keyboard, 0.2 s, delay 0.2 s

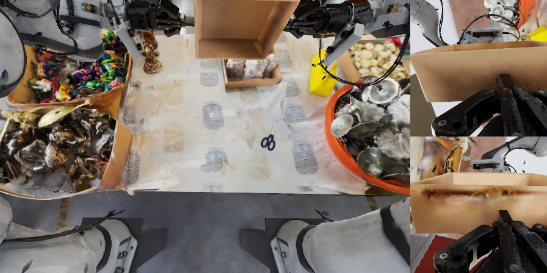R 222 371 520, -100 1 -5, 0 -97 -25, 0. L -39 368 515, 99 4 -11, -1 97 26, 1. Camera 701, 0 92 40, 100 -1 0

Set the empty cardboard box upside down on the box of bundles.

R> d12 f7 w15 i11 q4 l2 L> d12 f6 w14 i11 e3 j3 x1
